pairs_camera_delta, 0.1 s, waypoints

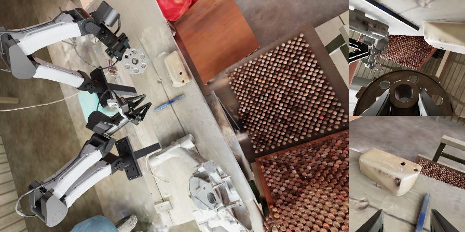R -115 -60 696, 79 -61 2, 55 71 -43, 44. L -165 -223 700, 75 66 7, 65 -75 9, 26. Camera 704, -40 5 -91

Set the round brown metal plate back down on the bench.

R: position x=-28 y=-24 z=-31 rotation rx=-14.3 ry=+13.2 rz=-11.9 grip=+1 | L: position x=+0 y=+0 z=+0 rotation rx=+0.3 ry=+0.1 rz=+0.1 grip=-26
